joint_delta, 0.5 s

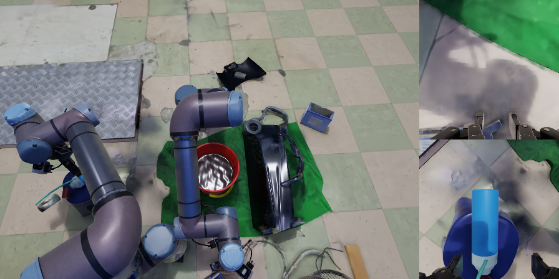R joints 220 -91 101 -87 -88 -102, -381 -102 255, 10 -20 -97, 78 -59 20, 87. L joints 9 -49 80 -124 -91 -19, 247 -371 26, 0 -6 -100, 87 49 -3, 36. Camera 179 -367 1136, -4 45 -89, 100 9 0

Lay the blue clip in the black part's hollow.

R500500500500500500501 L500510490499500501499
